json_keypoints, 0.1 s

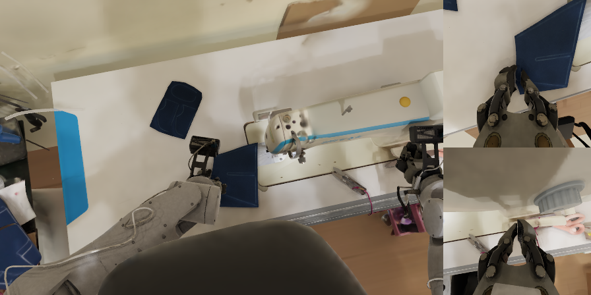R 326 -506 80, 73 -13 -67, -17 -98 0, 0. L 356 -23 17, 30 -18 -94, -35 -93 7, 8. Camera 181 -13 1035, 25 -5 -97, -21 -98 0
{"right": {"points": [238.3, -490.0, 161.1, 327.3, -495.7, 80.3, 323.9, -515.4, 80.3]}, "left": {"points": [320.5, -0.9, 129.4, 351.5, -35.5, 17.9, 361.2, -9.6, 16.0]}}

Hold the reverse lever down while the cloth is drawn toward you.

{"right": {"points": [238.3, -489.9, 160.8, 327.4, -495.6, 80.0, 323.9, -515.3, 80.0]}, "left": {"points": [305.7, -21.7, 130.1, 341.6, -51.7, 19.2, 345.4, -32.2, 17.0]}}
